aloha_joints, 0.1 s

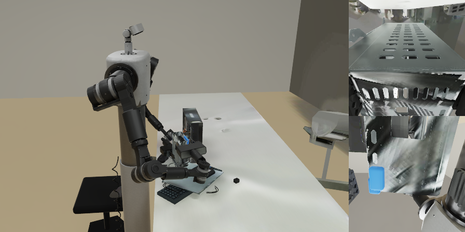R joints -68 63 41 -78 127 78 71, 321 -90 274, -40 92 -2, -91 -40 -8, 79. L joints -67 -81 130 -91 -131 33 -37, 271 23 132, 42 -90 8, 91 42 0, 52. Camera 425 -1715 1031, -9 93 -34, 99 10 0
[-1.166, -1.410, 2.274, -1.591, -2.289, 0.585, -0.638, 0.65, -1.189, 1.095, 0.714, -1.362, 2.215, 1.369, 1.234, 0.99]

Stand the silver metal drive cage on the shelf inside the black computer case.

[-1.137, -1.392, 2.234, -1.597, -2.306, 0.635, -0.615, 0.14, -1.205, 1.054, 0.736, -1.412, 2.193, 1.323, 1.177, 1.00]
